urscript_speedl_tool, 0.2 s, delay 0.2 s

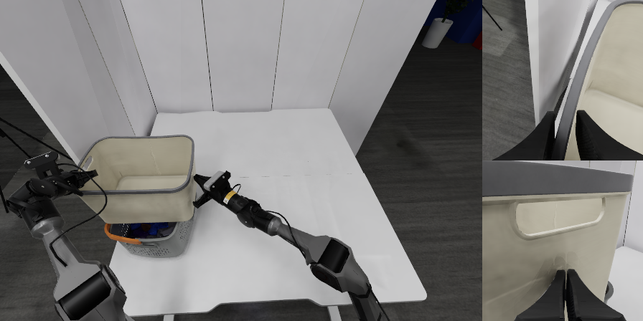R -147 643 513, -79 2 62, 62 0 79, 0. L -509 583 464, -20 64 74, 92 -13 36, 16. Camera 968, 0 73 68, 100 0 0

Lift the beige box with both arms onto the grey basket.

speedl(in_tool([0.000, 0.000, 0.000, 0.00, 0.00, 0.00]), a=5) # right
rq_move(255) # right
speedl(in_tool([0.000, -0.004, -0.001, 0.00, 0.00, 0.00]), a=5) # left
rq_move(255) # left
